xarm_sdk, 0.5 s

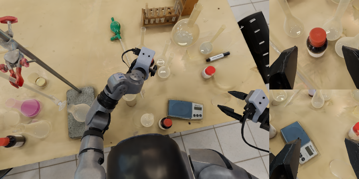R 150 -315 162, 66 50 -56, 60 -80 -1, 60. L 363 -88 114, 63 -46 -63, -59 -81 0, 62. Camera 103 17 691, 27 -5 -96, -20 -98 0
right.set_servo_cartesian([150.2, -315.4, 162.1, -179.2, -55.6, 36.0])
right.set_gripper_position(637)
left.set_servo_cartesian([362.5, -87.7, 113.6, 180.0, -51.0, -35.9])
left.set_gripper_position(661)

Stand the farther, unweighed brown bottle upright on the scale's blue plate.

right.set_servo_cartesian([150.2, -315.4, 162.1, -179.1, -55.7, 35.9])
right.set_gripper_position(638)
left.set_servo_cartesian([391.7, -105.8, 88.5, 179.8, -50.9, -35.7])
left.set_gripper_position(614)
